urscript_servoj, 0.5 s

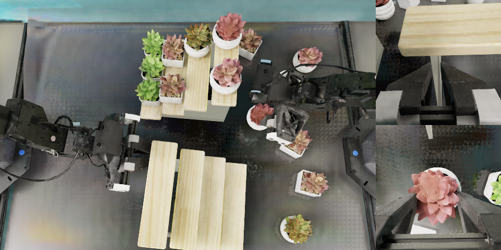R joints -15 -12 50 1 29 -2, 86 -169 93, 10 37 -92, 97 -24 1, 43. L joints -4 1 59 3 -38 -1, -29 64 121, -8 -92 -39, -100 9 0, 7. Camera -166 21 811, 29 -2 -96, 1 -100 2
servoj([-0.2627, -0.2138, 0.8783, 0.0105, 0.5113, -0.0282]) # right
rq_move(77) # right
servoj([-0.0618, 0.0114, 1.0380, 0.0543, -0.6596, -0.0221]) # left
rq_move(226) # left

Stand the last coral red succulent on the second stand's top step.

servoj([-0.2601, -0.2486, 0.8565, 0.0117, 0.5440, -0.0250]) # right
rq_move(255) # right
servoj([-0.0618, 0.0105, 1.0378, 0.0543, -0.6574, -0.0222]) # left
rq_move(255) # left
